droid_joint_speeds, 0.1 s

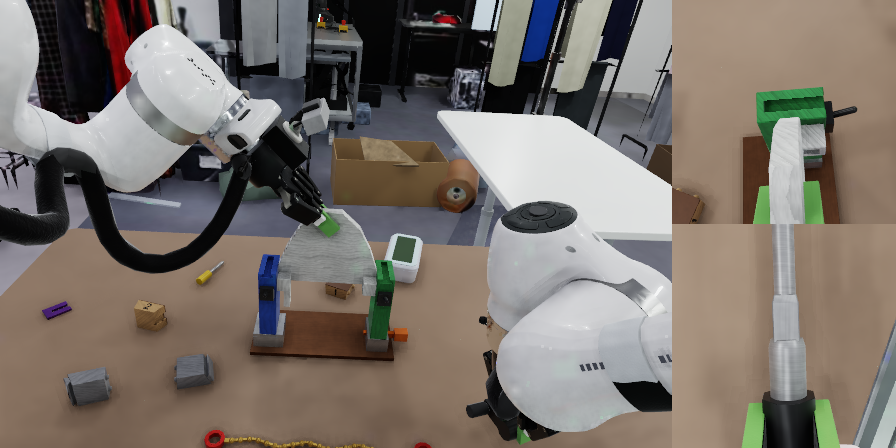R joints 13 -27 19 -162 -5 135 108, 312 -268 53, 8 -21 -97, -95 -31 -1, 25. L joints -36 3 10 -113 -52 125 93, 515 3 239, -2 -70 -71, -100 1 2, 15. Camera -115 16 593, 87 -3 -49, -1 -100 6

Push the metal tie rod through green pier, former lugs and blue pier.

[-0.01, 0.12, -0.32, 0.43, -0.02, -0.34, -0.96, 1.00, 0.00, 0.00, 0.00, 0.00, 0.00, 0.00, 0.00, 1.00]
